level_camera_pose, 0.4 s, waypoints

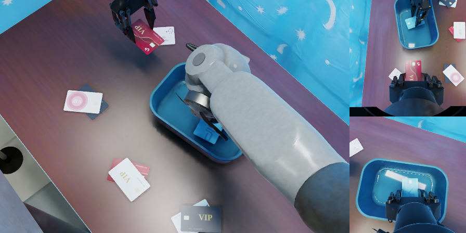R 86 809 320, 6 98 16, 88 3 -47, 53. L -73 727 501, 13 98 -13, -72 1 -70, 53. Camera 846, 0 93 38, 100 0 0
R522702330506598516588503453053 L482682375513598487428501430053

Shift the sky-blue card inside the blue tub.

R523701326492598516598505518042 L482682375513598487428501430042
